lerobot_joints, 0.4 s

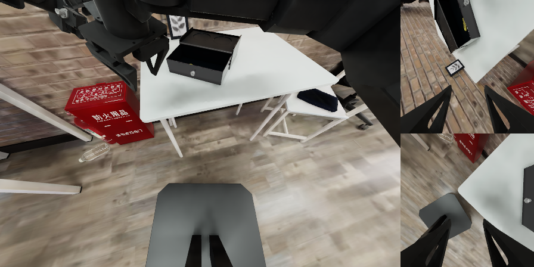R joints -96 -3 79 -103 -89 -47 88, 444 151 149, 13 23 -97, 87 -49 0, 60. L joints 75 -58 -47 97 -39 -62 31, 649 302 187, 67 -46 -58, -31 53 -79, 62. Torso joints 177. Base. Camera 218 24 299, 50 1 -87, 1 -100 -1
{"right_j1.pos": -96.1, "right_j2.pos": -3.0, "right_j3.pos": 79.1, "right_j4.pos": -103.5, "right_j5.pos": -88.8, "right_j6.pos": -46.6, "right_j7.pos": 88.0, "right_grip.pos": 60, "left_j1.pos": 75.2, "left_j2.pos": -58.1, "left_j3.pos": -46.9, "left_j4.pos": 96.8, "left_j5.pos": -39.3, "left_j6.pos": -62.1, "left_j7.pos": 31.1, "left_grip.pos": 62, "t1.pos": 177.5, "forward.pos": 0.0, "left.pos": 0.0, "turn_left.pos": 0.0}

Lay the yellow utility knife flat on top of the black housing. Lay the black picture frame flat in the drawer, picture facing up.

{"right_j1.pos": -96.1, "right_j2.pos": -3.1, "right_j3.pos": 79.1, "right_j4.pos": -103.5, "right_j5.pos": -88.7, "right_j6.pos": -46.6, "right_j7.pos": 88.0, "right_grip.pos": 60, "left_j1.pos": 75.2, "left_j2.pos": -58.1, "left_j3.pos": -46.9, "left_j4.pos": 96.8, "left_j5.pos": -39.3, "left_j6.pos": -62.1, "left_j7.pos": 31.1, "left_grip.pos": 62, "t1.pos": 177.5, "forward.pos": 17.1, "left.pos": -8.7, "turn_left.pos": 0.2}
